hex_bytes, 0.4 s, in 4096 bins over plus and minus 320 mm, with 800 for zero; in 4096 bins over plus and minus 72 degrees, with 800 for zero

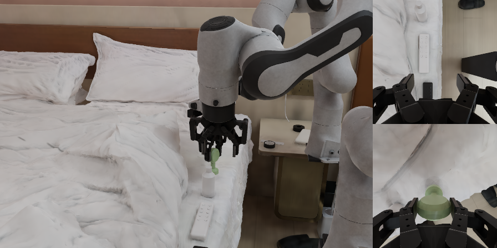R 92 569 1245, 1 100 0, 67 -1 74, 49. L 80 398 896, 5 96 26, 98 0 -20, 68. Camera 734, 0 34 94, 100 0 0

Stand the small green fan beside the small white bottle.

804801850800800800E5D80080080080080080032B
